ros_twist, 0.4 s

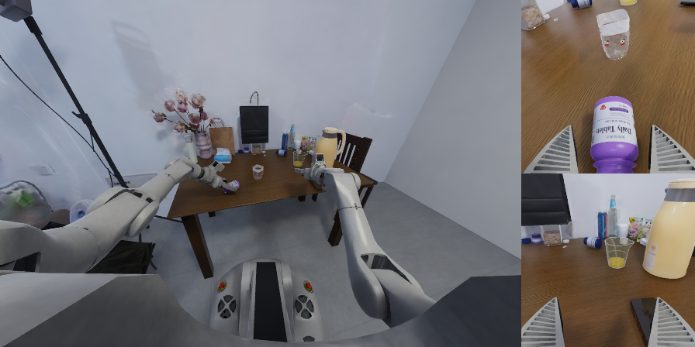R 522 -247 157, 92 -2 -39, -2 -100 1, 119. L 524 218 44, 57 -45 -69, -71 -69 -14, 95. Base. Camera -239 26 575, 86 0 -50, 0 -100 0

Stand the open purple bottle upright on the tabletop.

right_twist: {linear: {x: 0.000, y: 0.000, z: 0.000}, angular: {x: 0.00, y: 0.00, z: 0.00}}
right_gripper: {position: 0.120}
left_twist: {linear: {x: 0.012, y: -0.009, z: -0.023}, angular: {x: 0.00, y: 0.00, z: 0.00}}
left_gripper: {position: 0.096}
cmd_vel: {linear: {x: 0.000, y: 0.000}, angular: {z: 0.000}}
